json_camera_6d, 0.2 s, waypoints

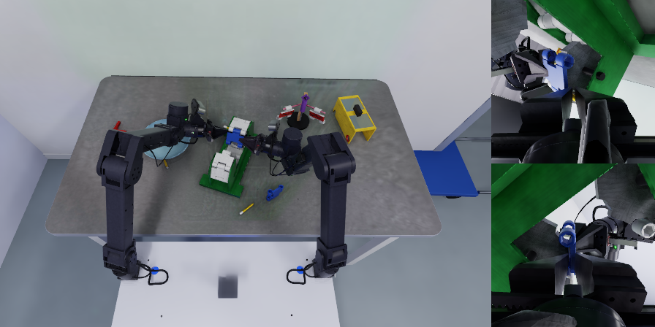R -13 -88 1008, -95 -27 16, -25 36 -90, 6. L -75 -120 1016, 93 -1 37, -32 -51 80, 0. Camera 928, 2 -52 -85
{"right": {"position": [-0.013, -0.088, 1.008], "rotation": [-0.181, 0.895, 0.409, -0.252, 0.359, -0.899], "gripper": 0.006}, "left": {"position": [-0.075, -0.120, 1.016], "rotation": [-0.181, 0.863, 0.472, -0.324, -0.506, 0.800], "gripper": 0.000}}

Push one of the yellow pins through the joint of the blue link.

{"right": {"position": [-0.013, -0.087, 1.008], "rotation": [-0.194, 0.891, 0.410, -0.254, 0.358, -0.899], "gripper": 0.000}, "left": {"position": [-0.071, -0.122, 1.013], "rotation": [-0.179, 0.854, 0.488, -0.324, -0.520, 0.791], "gripper": 0.000}}
